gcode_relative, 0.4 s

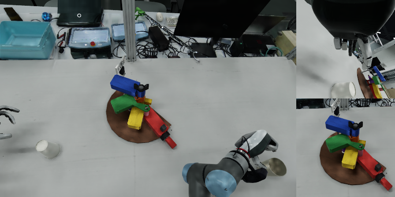R 303 -573 150, -37 -60 -71, 86 -52 0, 97, tips -27 82 201, -24 193 199, -52 159 185, -19 106 114, -62 116 85. L 457 478 200, 18 -98 -6, -95 -19 23, 105, tips -64 -76 185, -60 -196 189, -84 -159 173, -37 -102 119, -80 -117 77. Camera 186 -29 844, 50 -7 -86, -6 -100 5

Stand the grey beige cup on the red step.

T1 G91 G1 X-13.1 Y-14.3 Z-6.3 A0.0 B0.0 C0.0 S93.5
T2 G91 G1 X0.0 Y0.0 Z0.0 A0.0 B0.0 C0.0 S104.8
